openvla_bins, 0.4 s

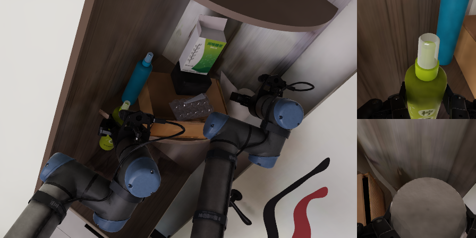R 222 -62 1306, -22 -16 96, 92 30 26, 78. L -166 2 1090, -30 -42 86, 91 13 38, 45. Camera 1415, 38 -55 -74

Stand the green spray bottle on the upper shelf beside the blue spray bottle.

128 128 128 127 128 128 254 134 117 114 128 127 126 16
